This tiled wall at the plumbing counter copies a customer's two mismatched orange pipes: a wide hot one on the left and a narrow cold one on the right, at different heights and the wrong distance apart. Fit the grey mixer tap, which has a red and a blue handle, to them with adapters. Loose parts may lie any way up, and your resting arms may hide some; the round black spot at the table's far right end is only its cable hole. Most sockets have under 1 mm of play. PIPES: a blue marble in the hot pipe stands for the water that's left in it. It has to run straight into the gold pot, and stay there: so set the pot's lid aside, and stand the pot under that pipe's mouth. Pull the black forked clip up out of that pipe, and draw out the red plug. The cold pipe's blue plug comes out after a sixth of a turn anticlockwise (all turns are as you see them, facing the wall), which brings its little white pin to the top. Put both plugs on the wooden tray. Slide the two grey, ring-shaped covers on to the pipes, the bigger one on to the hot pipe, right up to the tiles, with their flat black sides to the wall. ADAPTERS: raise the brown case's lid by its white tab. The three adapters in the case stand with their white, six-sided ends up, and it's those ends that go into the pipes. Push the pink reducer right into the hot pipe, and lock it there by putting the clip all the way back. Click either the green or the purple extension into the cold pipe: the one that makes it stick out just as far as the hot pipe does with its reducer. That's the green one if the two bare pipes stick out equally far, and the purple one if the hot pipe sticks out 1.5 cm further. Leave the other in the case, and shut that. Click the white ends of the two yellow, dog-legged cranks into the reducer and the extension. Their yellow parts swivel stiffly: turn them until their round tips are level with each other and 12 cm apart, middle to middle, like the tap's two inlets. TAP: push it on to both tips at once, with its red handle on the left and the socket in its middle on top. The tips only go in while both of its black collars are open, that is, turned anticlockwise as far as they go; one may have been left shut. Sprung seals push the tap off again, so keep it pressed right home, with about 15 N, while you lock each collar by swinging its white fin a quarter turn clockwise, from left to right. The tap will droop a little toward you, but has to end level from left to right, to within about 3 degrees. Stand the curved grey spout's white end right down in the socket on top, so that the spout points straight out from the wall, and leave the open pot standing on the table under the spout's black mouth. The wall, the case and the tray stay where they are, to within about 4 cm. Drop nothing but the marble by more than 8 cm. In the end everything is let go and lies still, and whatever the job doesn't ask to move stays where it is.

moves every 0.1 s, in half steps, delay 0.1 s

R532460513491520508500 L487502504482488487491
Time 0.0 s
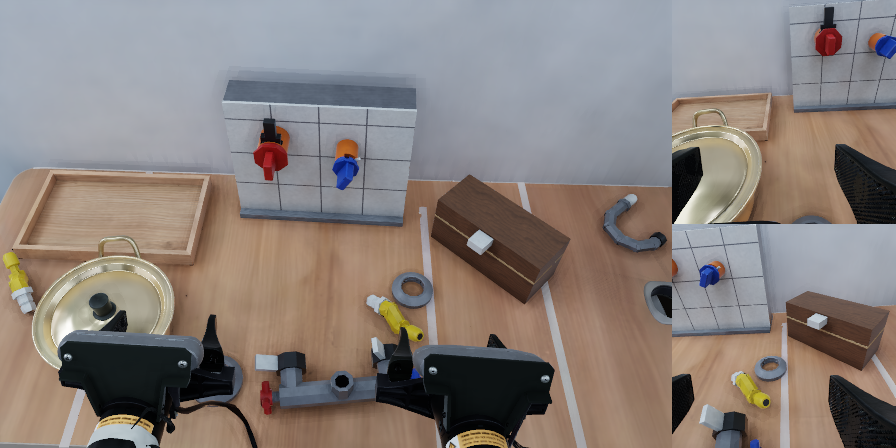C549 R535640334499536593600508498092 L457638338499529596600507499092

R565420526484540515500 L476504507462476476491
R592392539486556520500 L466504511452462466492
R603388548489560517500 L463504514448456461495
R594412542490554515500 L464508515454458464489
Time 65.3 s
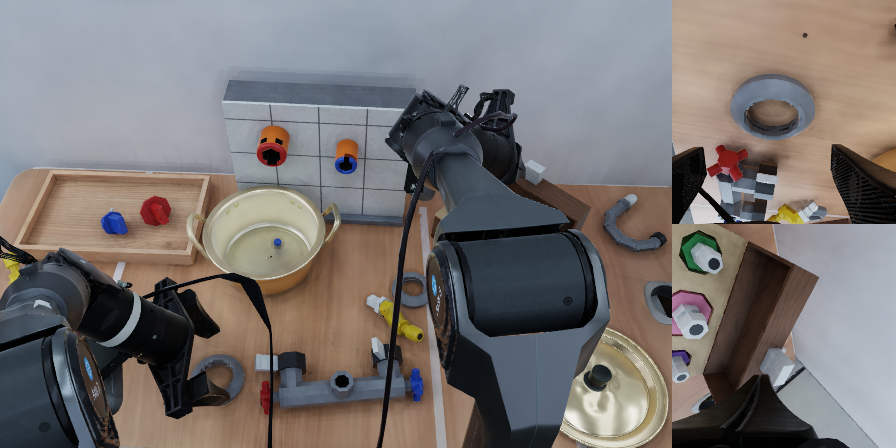C549 R559631393564566539517438577000 L463662339548587509476503597087

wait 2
L490474498
L480446494
L483452494
L487472496
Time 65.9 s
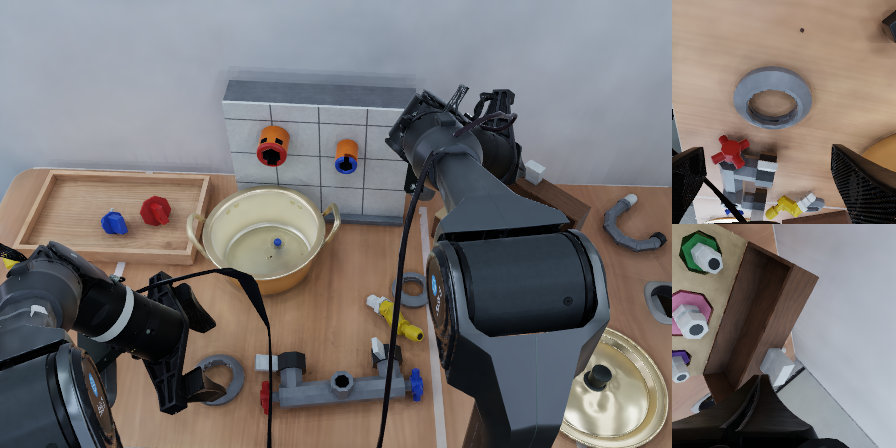C549 R559631393564566539517438577000 L462656338549587510476502597087

L493492496
L494496500
L493498501
L493498501
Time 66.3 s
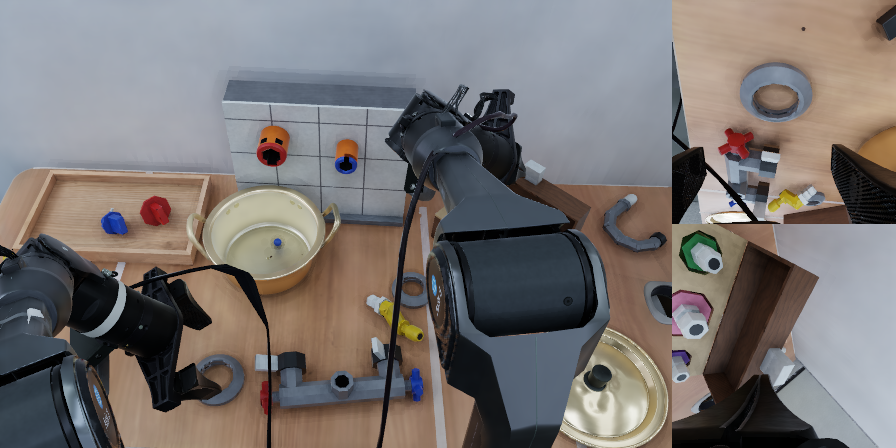C549 R559631393564566539517438577000 L461656338549587509476503597087

L496498501
hold
hold
hold
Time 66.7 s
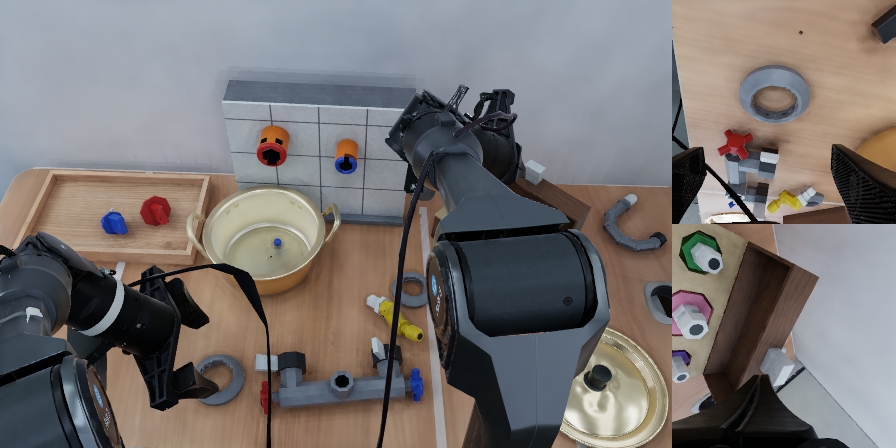C549 R559631393564566539517438577000 L461655338548587509476503597087

hold
R499510496485480490514 L499524501500502503500
R494522491470460481512 L499548504501504504500
R492532489458444474508 L499546504
R490534487455438471500 L500530503
R490534487456436470500 L504512504
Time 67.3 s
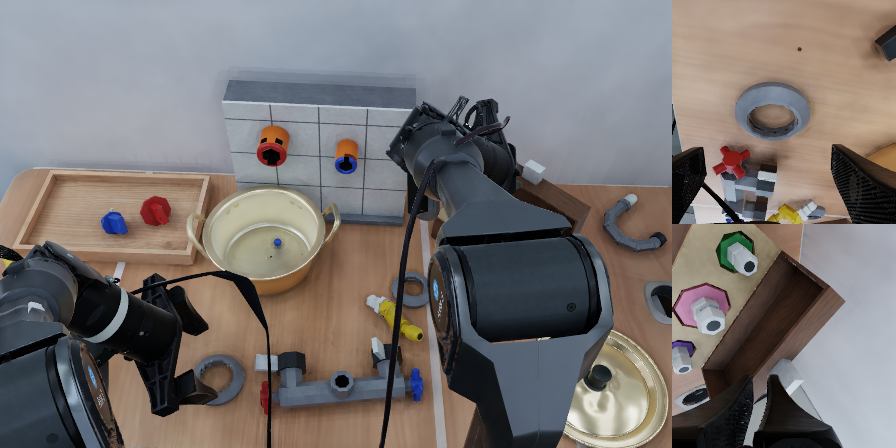C549 R556636392561567542490454588011 L460660338546588509477502597087

R492532486458434468500 L507508501
R494534486458436466513 L507508501
R496536487459436464513 L507508501
R504538487459438464522 L504506501
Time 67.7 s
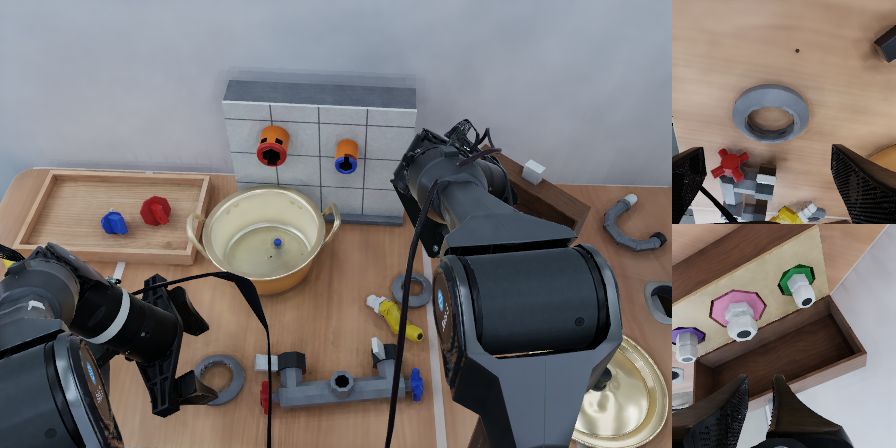C549 R553642390556568548452479585023 L460661338546588509477502597087

R510540487458440463517 L503504500
R510528490472458474508
R506516494483478486500
R504508496493492496500
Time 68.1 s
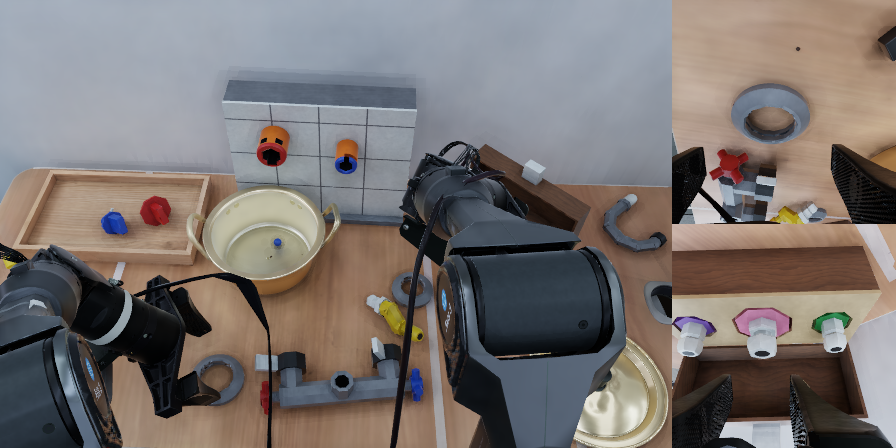C549 R553647388553568551430500572040 L460661338547588509477502597087

R504506496
R504506496
R501506496
R501506496
